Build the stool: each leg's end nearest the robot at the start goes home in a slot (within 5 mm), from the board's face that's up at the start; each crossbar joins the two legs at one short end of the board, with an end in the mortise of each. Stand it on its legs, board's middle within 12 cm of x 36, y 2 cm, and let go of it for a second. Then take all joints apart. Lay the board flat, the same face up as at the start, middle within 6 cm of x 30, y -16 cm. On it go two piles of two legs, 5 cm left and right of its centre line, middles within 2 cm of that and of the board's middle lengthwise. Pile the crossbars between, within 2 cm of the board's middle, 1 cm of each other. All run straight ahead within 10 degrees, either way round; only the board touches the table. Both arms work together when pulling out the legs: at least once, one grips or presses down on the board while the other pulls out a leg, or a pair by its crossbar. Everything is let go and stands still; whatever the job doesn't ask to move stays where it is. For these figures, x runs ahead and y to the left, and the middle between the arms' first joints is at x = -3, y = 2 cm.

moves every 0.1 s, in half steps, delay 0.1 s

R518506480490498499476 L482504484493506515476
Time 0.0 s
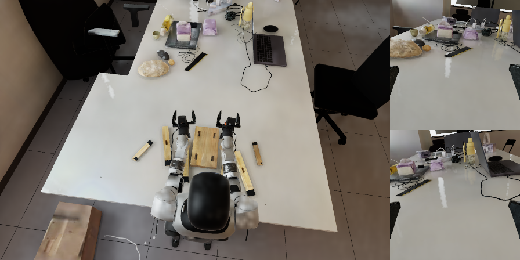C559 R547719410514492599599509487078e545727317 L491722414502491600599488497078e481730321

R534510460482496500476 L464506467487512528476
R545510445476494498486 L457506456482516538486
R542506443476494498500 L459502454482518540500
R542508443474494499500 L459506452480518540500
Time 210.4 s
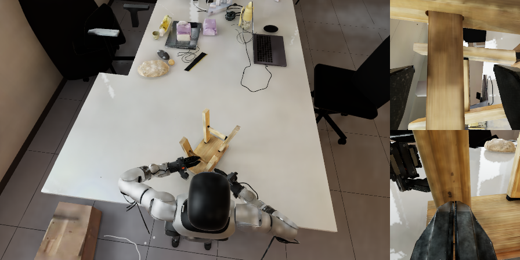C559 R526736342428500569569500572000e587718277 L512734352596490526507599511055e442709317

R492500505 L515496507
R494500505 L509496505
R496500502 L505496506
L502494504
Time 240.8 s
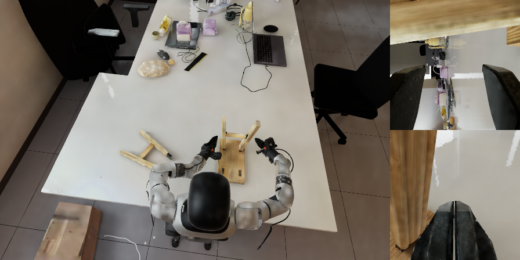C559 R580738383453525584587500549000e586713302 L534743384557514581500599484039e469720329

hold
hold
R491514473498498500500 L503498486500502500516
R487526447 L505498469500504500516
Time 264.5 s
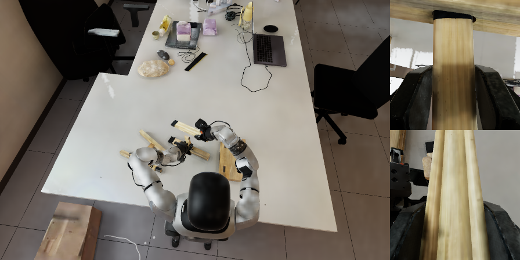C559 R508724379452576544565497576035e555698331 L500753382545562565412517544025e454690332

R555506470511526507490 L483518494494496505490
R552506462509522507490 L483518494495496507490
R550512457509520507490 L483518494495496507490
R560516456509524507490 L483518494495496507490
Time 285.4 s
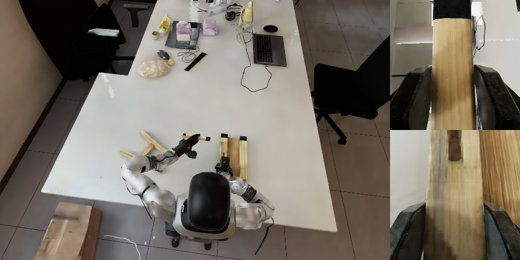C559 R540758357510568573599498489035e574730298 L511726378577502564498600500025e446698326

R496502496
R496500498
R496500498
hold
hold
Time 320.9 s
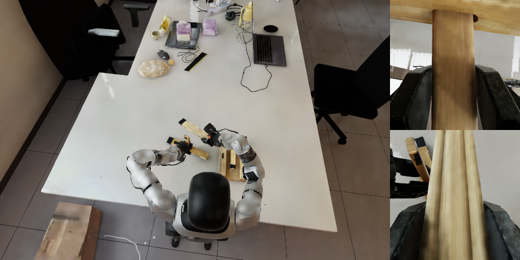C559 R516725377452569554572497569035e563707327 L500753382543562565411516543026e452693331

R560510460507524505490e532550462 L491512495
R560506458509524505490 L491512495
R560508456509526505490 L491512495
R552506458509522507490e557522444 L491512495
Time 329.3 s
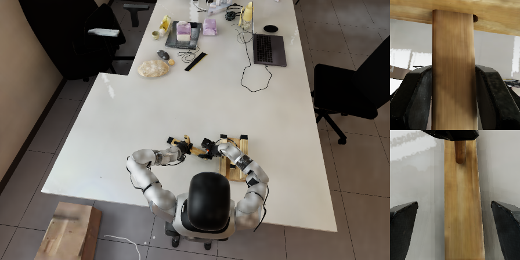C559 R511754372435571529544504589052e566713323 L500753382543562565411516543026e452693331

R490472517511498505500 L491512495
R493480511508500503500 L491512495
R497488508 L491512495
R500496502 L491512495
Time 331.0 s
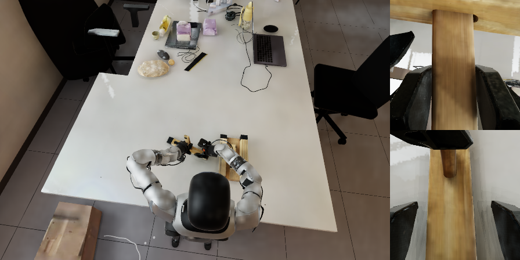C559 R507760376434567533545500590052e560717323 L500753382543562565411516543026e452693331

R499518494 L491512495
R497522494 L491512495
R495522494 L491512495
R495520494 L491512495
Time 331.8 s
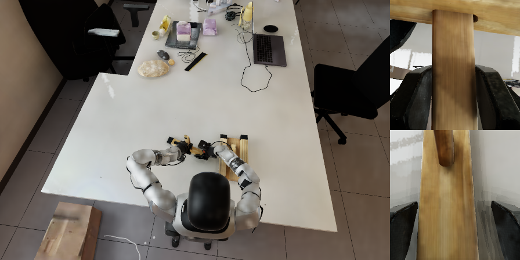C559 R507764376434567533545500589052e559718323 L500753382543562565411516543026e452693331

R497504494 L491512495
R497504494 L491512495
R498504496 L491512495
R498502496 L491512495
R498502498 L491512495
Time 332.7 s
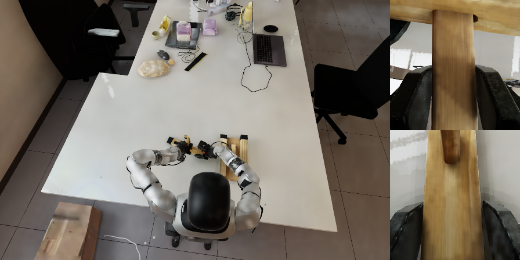C559 R507765375433568531543501590035e559718323 L500753383543562565411516543026e452693331

R500498502500500500467 L491512493
R500498502500500500467 L491512493
R502500502500500500467 L491512495
L491512495
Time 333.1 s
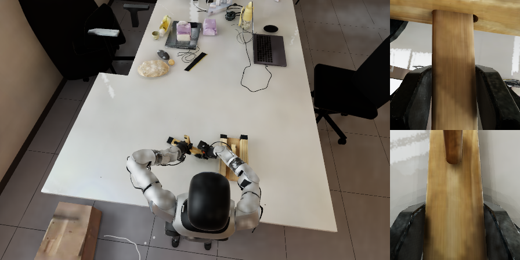C559 R507765375433568531543501590035e559718323 L500753383543562565411516543026e452693331

L491512495
R502502500 L491512495
R504506498500502498490 L491512493
R510512495498502496490 L494506497
R513520493495504494490 L496502500500500502490
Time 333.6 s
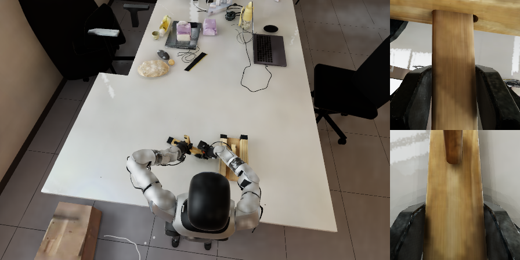C559 R507765375433568531543501590035e559718323 L500753383543562565411516543026e452693331

R519526490491504493490 L498494500
R523534486489504489490 L498486500
R523532486489504491490 L494482501
R521530488491506491490 L490474505
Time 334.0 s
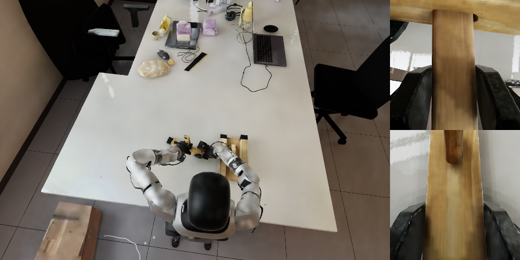C559 R506765375433568531542501591035e559718323 L499753382543564564411515544026e451693331

R523530492491508491490 L491468509
R528528495493508491490 L491462515506498495490
R532530499493510489490 L496462519508498495490
R536530500495510488490 L500458520509498493490
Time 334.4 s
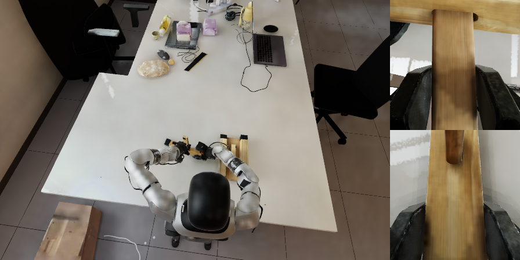C559 R504765373431567528540502592035e558718323 L497753381541567562411515543026e450691330

R540532500495512486490 L504454520509498493490
R540532500493512487490 L504448520511498493490
R542534500493512487490 L506446521511498493490
R544536501493512487490 L506444521511500493490
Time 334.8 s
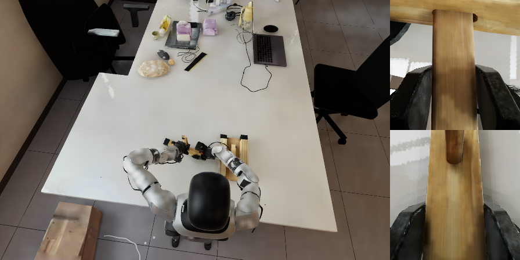C559 R503764373430566528539502592035e558718323 L496752380540568561411514542026e450690329

R546538501492514485490 L508446523513500493490
R548540501490514483490 L510450523513500491490
R548542501490516483490 L513454525513500491490
R548542501490514483490 L513454525515500490490
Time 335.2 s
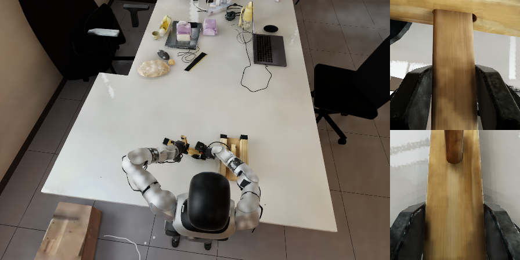C559 R502763373429565528538502592035e558718323 L495751380539569560410514542026e449688329

R548542501490514485490 L513456525515500490490
R546540501490514485490 L513456525515500490490
R540534500493512487490 L510458523513500493490
R529528493493508489490 L507484507
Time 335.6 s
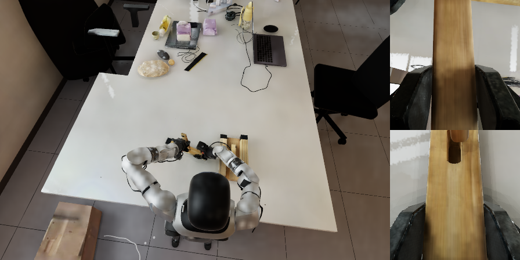C559 R505765374432567530541502591035e558718323 L496746382542565564411515542026e449687329

R529528493493508489490 L504494504
R527530493493508491490 L504496502
R525530491491506491490
R525530491491506491490
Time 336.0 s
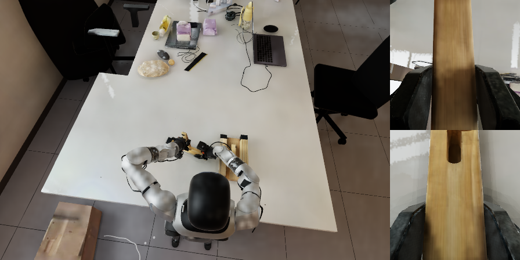C559 R506765374433568531542501591035e559718323 L497745383542563565411516543026e449687329

R525528491491506491490
R525528491493506491490
R523528492493506491490
R514502495495504494490 L491458495
R506476497498502498490 L481414490
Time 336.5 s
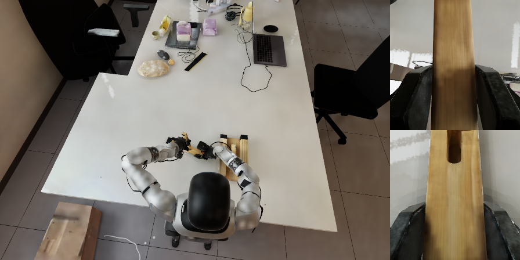C559 R506765374433568531542501591035e559718323 L497744383542563565411515543026e448686328

R511450491498508500490 L484410482497498492490
R517430486500514504490 L490432477492494485490
R526422475503522506490 L506466481491492473490
R537434466499530506490 L515482488493488467490
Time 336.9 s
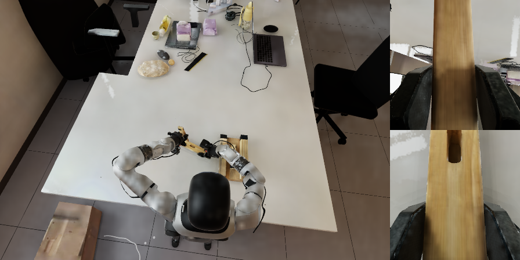C559 R511758374438570536549499587035e565716322 L494729382544560567411519541026e444679322

R525456471498522504490 L514496495493492473490
R527454473500524504490 L512496497495490470490
R543454471502530504490 L514498499495488466490
R540462474500526504490 L512500499495490472490
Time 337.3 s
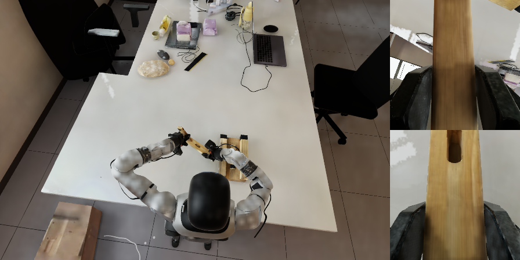C559 R517751369444569545563500578035e571717317 L497727380550554567414535536026e443680321

R538456474502526504490 L514498501495490470490
R547454473502532502490 L516500498495492466490
R540466474500526502490 L514502497493492471490
R540460474500526502490 L516496496495494466490
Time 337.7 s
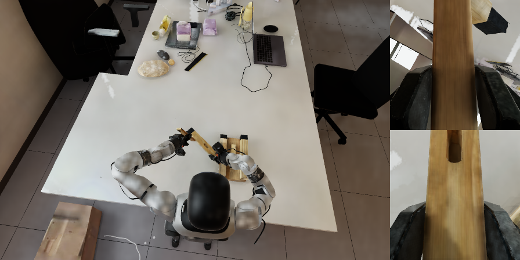C559 R526744365453569555576500565035e574720312 L499727381555547569419551530026e442683321

R549460471500534502490 L518498496492494463490
R547466465500538502490e517504474 L520502496490492457490
R539472470500540502490e549474471 L522498498489492455490
R522486476500542504490 L522496498487494453490
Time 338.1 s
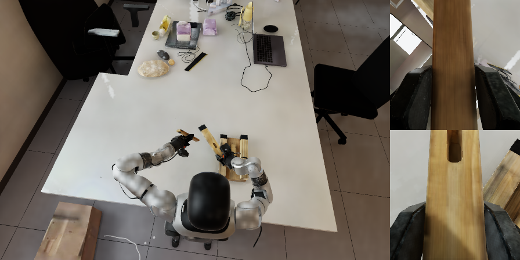C559 R536737362471568568590496543035e576721308 L502727380562536570433571523026e442687322

R498500476497540508490 L520496498487496453490
R496504482497542508490 L520496498485498453490
R500506484495542507490 L516496500485498453490
R504506483494544505490e493496515 L516498498483498455490
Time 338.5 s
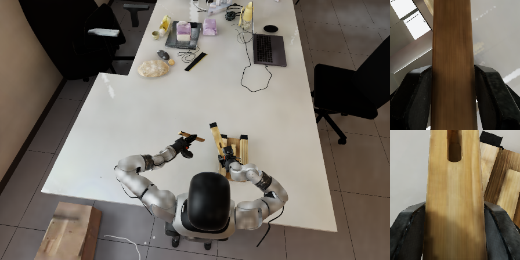C559 R537736360484566574597498522035e583715306 L506727379569525568452586517026e443691323

R511504485494544503490 L516498498483500455490
R509514485494540503490 L518498496483502455490e502534500
R511524487494534503490 L520498496481504456490e504536502
R511542493498524500490 L518494498483504455490
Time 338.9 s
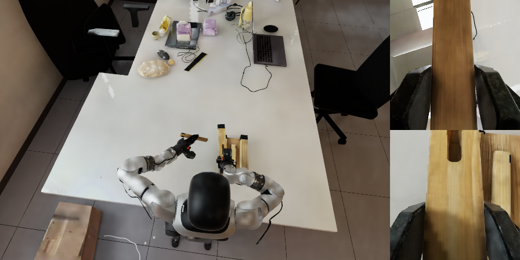C559 R538738357501567574600501499035e580716309 L509727379574513566476597508026e444696324

R510550497500516498490 L518490498484506459490
R504546498500508500490e499514490 L510496499487504469490
R504536500e501508492 L504498500492502483490
R504532500 L500500500495500492490
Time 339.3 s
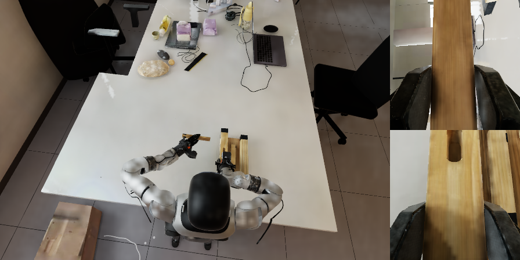C559 R539745357508568573599500489035e579717309 L512726379577502563496600501026e445700324

R502530500
R502526500
R500518500
R500516500
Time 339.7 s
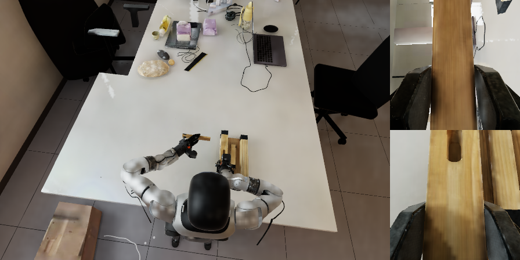C559 R540750357508568573599500489035e580718308 L511726379577502563497600500026e445701324

R500516500
R500518498
R500518498
R500512498
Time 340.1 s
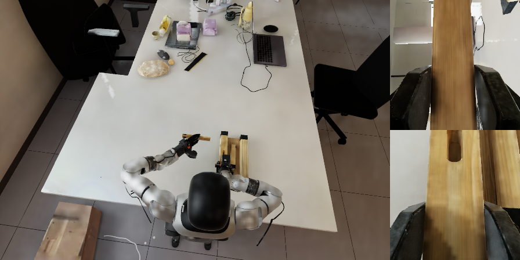C559 R540752357508568573599500489035e579719307 L511726379577502564498600499026e445701324

R500508498
R500504498
hold
hold
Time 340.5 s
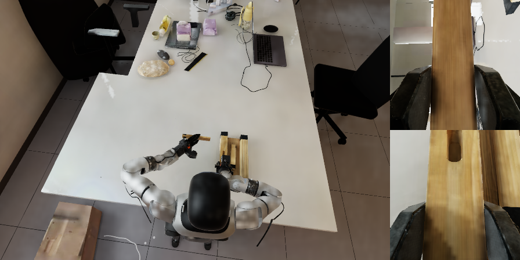C559 R540753357508567573599500489035e579720306 L511726379577502564498600499026e445701324

hold
hold
hold
R500500498500500500515
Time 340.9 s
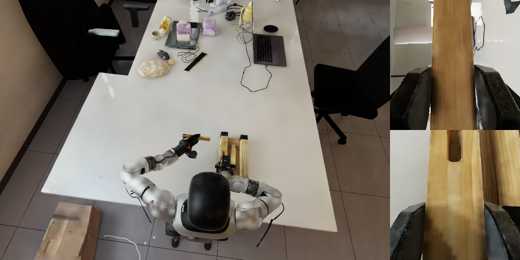C559 R540753357508567574599500489035e579720306 L511726379577502564498600499026e445701324

R500498498500500500515
R502482498500498500512
R504464500
R506450501501492494500
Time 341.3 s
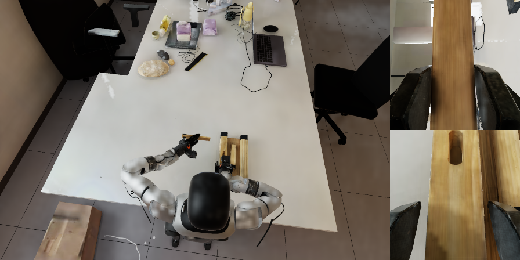C559 R540752357508567574599500490048e580719306 L511726379577502564498600499026e445701324

R506446499503486490500
R506458501506476481500
R502470502508470479500
R500480502509468475500
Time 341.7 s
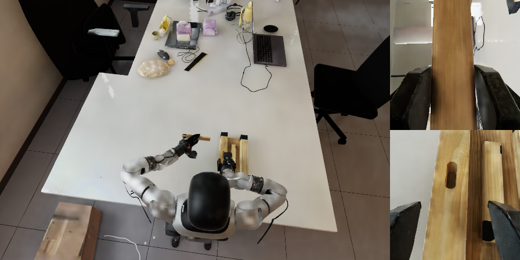C559 R541743358506563577600493499048e582713308 L511726379577502564498600499026e445701324

R500482502511466475500
R500482504515466472500
R503482506517466470500
R501482506517466470500
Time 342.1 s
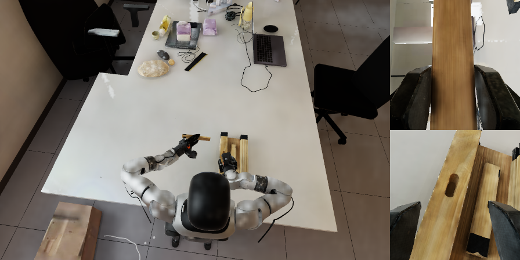C559 R541740358498557582596478517048e585708307 L511726379577502564498600499026e445701324

R505482508517468470500
R503482506517470472500
R503482506519470472500
R503482508521470472500
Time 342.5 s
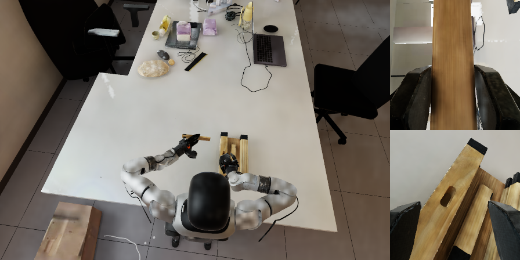C559 R541737358490550586586461533048e588704305 L511726379577502564498600499026e445701324

R505482508521470470500
R503482508521472470500 L504500500
R505482508523472469500 L508500499
R505484508523472471500 L512500499
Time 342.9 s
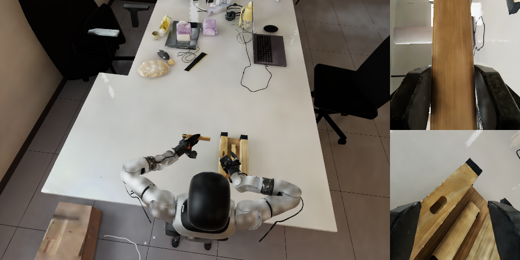C559 R541734359480541589569442542048e590700302 L511726379577502564498600499026e445701324

R505484510525474471500 L520500496
R503486508525474473500 L528500495
R503486508525474473500 L532500497
R507488507527476471500 L534500497
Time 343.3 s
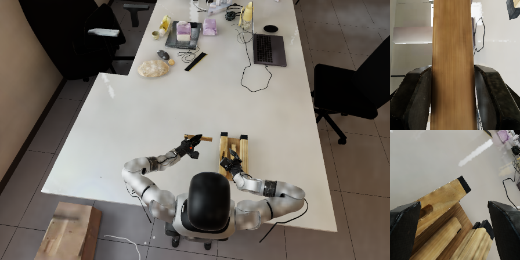C559 R541732360472533590554428543048e591698300 L514727378577502564498600499026e446702325

R505488508527476473500 L536498498
R505490506529476473500 L536496498
R507490507529478473500 L536494498
R505492506529478473500 L536496498
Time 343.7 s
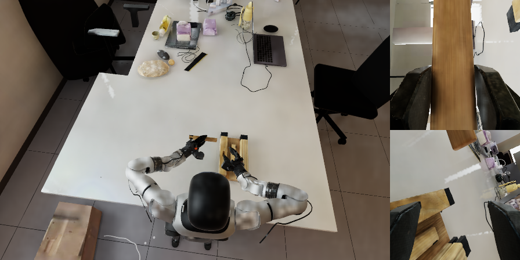C559 R541730361461521590533413535048e592696297 L521727377577502564498600499026e449704327

R505492506531478473500 L536496498
R507492505531480473500 L532496497
R507492505533480472500 L528494499
R507492507534482474500 L526494499
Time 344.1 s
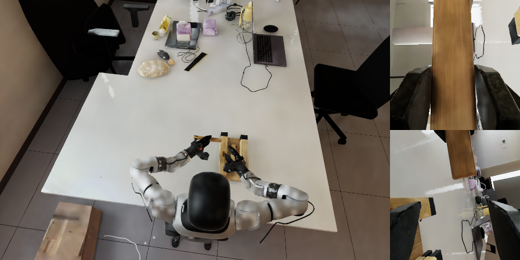C559 R541728362452511587516404521048e592696297 L526727377577503564498600499026e452705329

R507492507534482474500 L524494498
R501494512526486481500 L516496498
R499496514517492488500 L510496499
R498496516511496493500 L508494499
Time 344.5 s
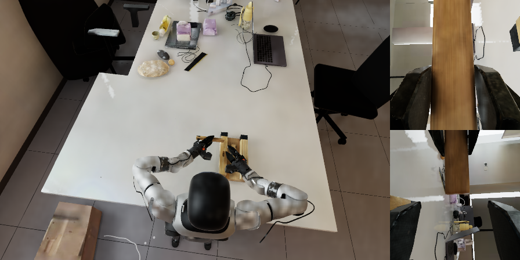C559 R541727363445504583504400508048e592697297 L528727377577503564498600498026e454706330

R498496518511498493500 L508494499
R498494518511498493500 L508494499
R504496516508500495500 L508496499
R507496509 L504496500
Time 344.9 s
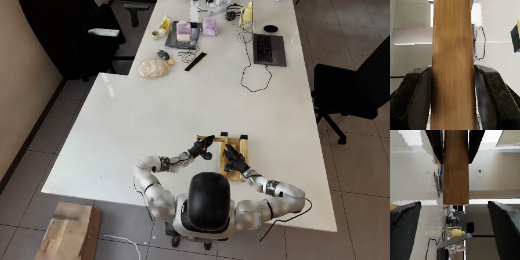C559 R539727366443502582500400502048e591698299 L529727377577502564498600499026e454706330

R507496505 L502498500
R505496506
R507496505
R507496505
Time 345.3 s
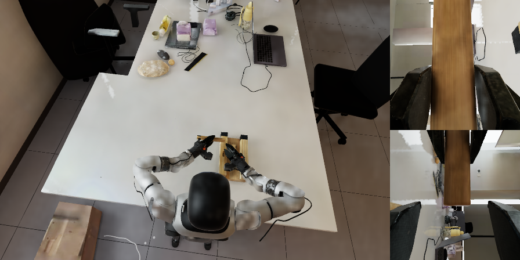C559 R539727366443502582500400502048e591698300 L529727377577502564498600499026e455706330

R504496504
R504498502
R504498502
hold
hold
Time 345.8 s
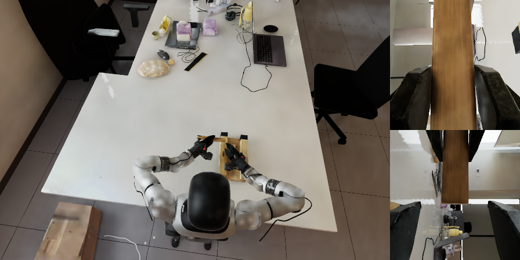C559 R540727366443501582500400501048e591698300 L529727377577502564498600499026e455706330

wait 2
R493500511
R484500522
R486502522
R490500521
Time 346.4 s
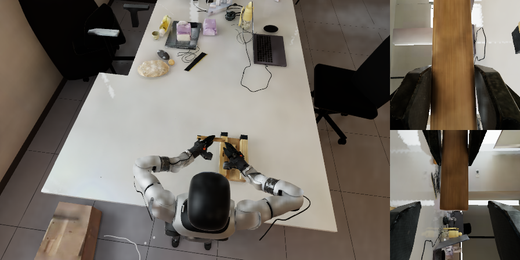C559 R538727368442501582500400501048e590699301 L529726377577502564498600499026e455706330

R490500521
R488498521
R491500515
R493500513
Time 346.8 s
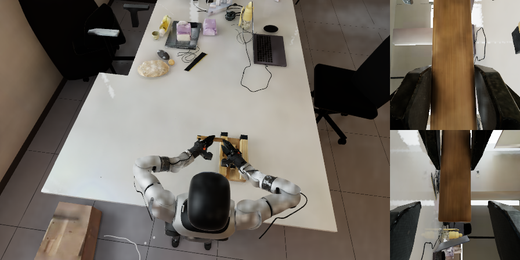C559 R536727371442501582500400501048e589700304 L529726377577502564498600499026e455706330

R491498515
R489498515
R492498517
R493498515
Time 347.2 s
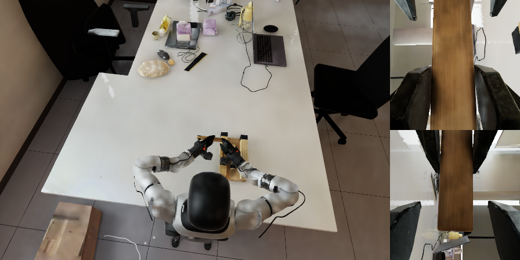C559 R535727373443501582499400501048e588701306 L529726377577502564498600499026e455706330

R497496510
R499496506
R496498502
R496498502
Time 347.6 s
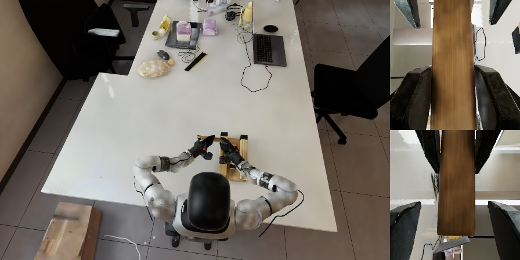C559 R534727374443502582499400501048e588702306 L529726377577502564498600499026e455706330

R496496502
R498496502
hold
hold
